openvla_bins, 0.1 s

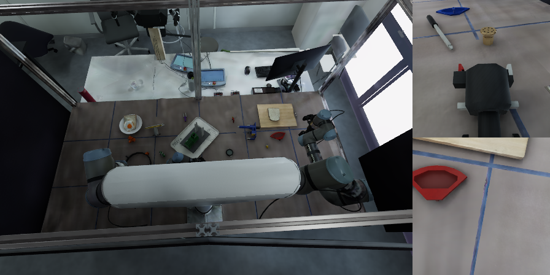R 772 -4 1607, 2 47 88, 97 -21 9, 87. L 17 263 1653, 75 40 53, -18 89 -42, 49. Camera 1651, 0 -42 -91

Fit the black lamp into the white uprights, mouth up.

128 128 128 128 128 128 255 129 128 128 128 128 128 140
